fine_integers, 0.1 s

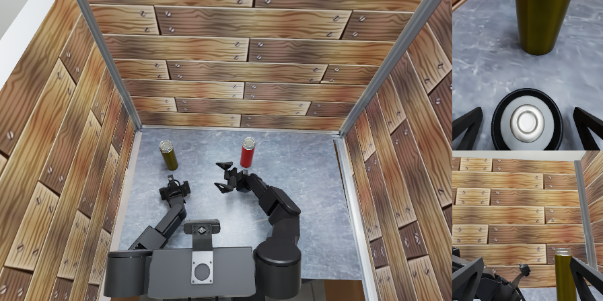R 452 -38 204, 7 80 60, 100 -9 0, 99. L 477 191 26, 75 23 -62, 29 -96 0, 100. Camera -93 -45 1311, 52 -3 -86, -3 -100 1
45173,-3830,20443,-7658,-7037,-15235,9905,47689,19082,2552,-26869,-3993,-13112,9973

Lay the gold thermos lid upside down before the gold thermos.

45097,-3547,20475,-7643,-7057,-15223,9966,47635,19023,2755,-26853,-3869,-13196,9998
